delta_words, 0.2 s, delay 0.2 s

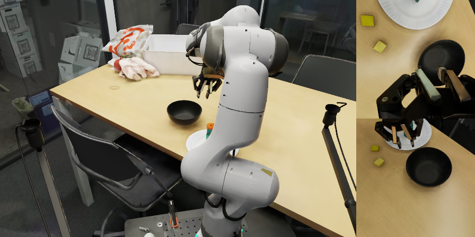R 109 688 1163, -20 98 2, -96 -19 -18, 39. Camera 842, 0 57 82, 100 1 0

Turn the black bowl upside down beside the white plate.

R right 6 down 34 away 24 tipnear 3 cw 5 tipright 1 open 1
